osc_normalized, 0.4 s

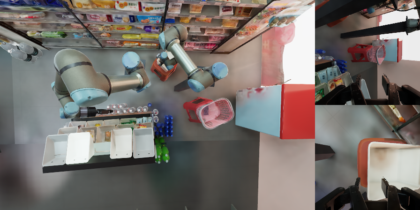R 246 37 -683, 4 -4 -100, 80 -60 6, 48. L -364 461 -91, 6 -82 -57, 4 -57 82, 48. Camera -249 152 940, -3 -6 -100, 10 -99 6

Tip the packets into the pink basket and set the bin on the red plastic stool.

done
